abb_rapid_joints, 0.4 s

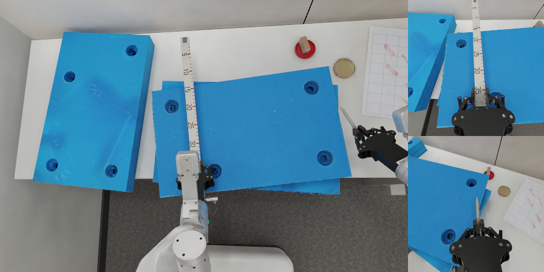R joints 31 41 -19 -81 27 50 30, 603 -294 184, 66 34 -66, 46 -89 0, 8. L joints -29 16 42 -102 -80 42 79, 523 103 169, 71 9 -70, 10 -100 -2, 24. Camera 460 4 894, 19 11 -98, 0 -99 -11
T_ROB_R: MoveAbsJ [30.9,41.1,-18.6,-80.7,26.5,49.6,30.1], vmax, fine, tool0;
T_ROB_R: g_MoveTo 7.6;
T_ROB_L: MoveAbsJ [-28.7,16.3,42.4,-102.0,-80.1,41.6,79.4], vmax, fine, tool0;
T_ROB_L: g_MoveTo 24.0;

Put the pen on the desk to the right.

T_ROB_R: MoveAbsJ [28.2,44.9,-14.6,-79.8,28.0,47.8,30.7], vmax, fine, tool0;
T_ROB_R: g_MoveTo 0.0;
T_ROB_L: MoveAbsJ [-25.8,8.2,39.7,-97.7,-72.7,43.5,78.0], vmax, fine, tool0;
T_ROB_L: g_MoveTo 0.0;
